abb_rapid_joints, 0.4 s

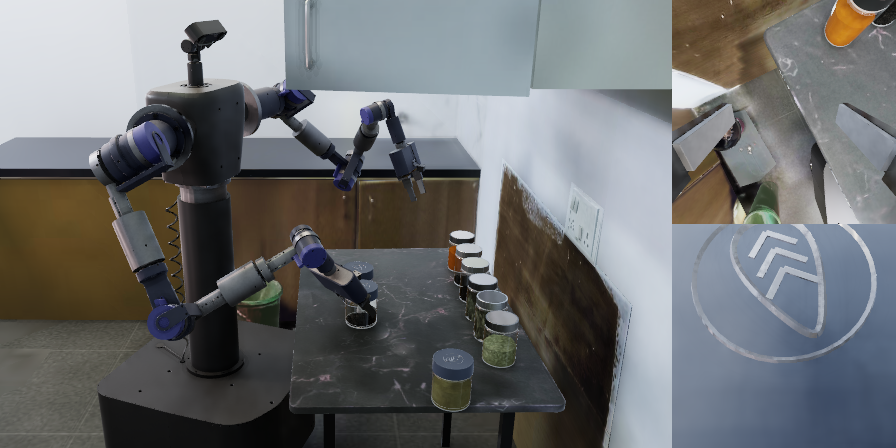R joints 120 -69 -104 -96 46 84 -23, 489 -137 50, 31 52 -80, 86 -50 0, 90. L joints 58 54 -76 -119 -39 114 -39, 493 477 185, 38 -4 -92, -9 -100 0, 89. Camera 989 -1673 873, -33 88 -34, 94 35 0
T_ROB_R: MoveAbsJ [119.6,-69.2,-104.1,-95.9,45.8,83.9,-22.6], vmax, fine, tool0;
T_ROB_R: g_MoveTo 90.0;
T_ROB_L: MoveAbsJ [58.1,54.2,-76.0,-118.5,-38.9,114.3,-39.0], vmax, fine, tool0;
T_ROB_L: g_MoveTo 89.4;

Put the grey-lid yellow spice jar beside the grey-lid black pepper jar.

T_ROB_R: MoveAbsJ [116.9,-66.0,-100.9,-102.4,48.5,87.6,-21.2], vmax, fine, tool0;
T_ROB_L: MoveAbsJ [57.9,54.1,-75.9,-118.3,-38.8,114.0,-38.6], vmax, fine, tool0;
T_ROB_L: g_MoveTo 90.0;
